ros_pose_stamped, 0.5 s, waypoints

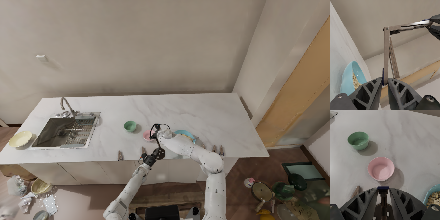R 656 17 251, 64 25 -72, 36 -93 0, 16. L 600 1 124, 75 -62 23, -40 -14 90, 7. Camera -65 -10 1250, 69 -4 -72, -8 -100 -2
right_pose: {position: {x: 0.6563, y: 0.0166, z: 0.2510}, orientation: {x: -0.913, y: -0.170, z: -0.365, w: 0.070}}
right_gripper: {position: 0.0160}
left_pose: {position: {x: 0.6003, y: 0.0006, z: 0.1244}, orientation: {x: 0.600, y: 0.154, z: 0.461, w: 0.636}}
left_gripper: {position: 0.0074}

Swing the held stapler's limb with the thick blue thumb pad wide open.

right_pose: {position: {x: 0.7086, y: 0.0375, z: 0.2434}, orientation: {x: -0.896, y: -0.164, z: -0.406, w: 0.075}}
right_gripper: {position: 0.0090}
left_gripper: {position: 0.0000}
